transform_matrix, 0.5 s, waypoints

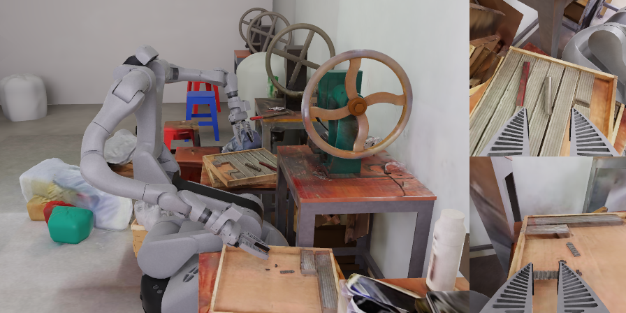R 494 -361 37, 86 -4 -51, -6 -100 0, 42. L 357 491 174, 30 -30 -90, -70 -71 0, 71. Camera 527 -1768 915, -9 93 -34, 99 10 0
right matrix: 0.511 -0.055 0.858 0.494 -0.032 -0.998 -0.045 -0.361 0.859 -0.005 -0.512 0.037; gripper: 0.042
left matrix: 0.644 -0.703 0.302 0.357 -0.635 -0.712 -0.302 0.491 0.427 0.002 -0.904 0.174; gripper: 0.071

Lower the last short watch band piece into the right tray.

right matrix: 0.505 -0.060 0.861 0.496 -0.037 -0.998 -0.048 -0.365 0.863 -0.007 -0.506 0.025; gripper: 0.058
left matrix: 0.645 -0.703 0.298 0.357 -0.636 -0.711 -0.300 0.491 0.423 0.004 -0.906 0.174; gripper: 0.072
